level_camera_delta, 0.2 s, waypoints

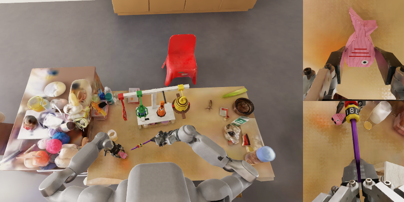R -9 1204 325, -67 74 8, -39 -44 81, 8. L -233 1401 265, 30 95 -13, 52 -4 85, 42. Camera 1451, -1 89 46, 100 1 0

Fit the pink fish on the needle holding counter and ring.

R518495498502507501492 L510482506507497499458
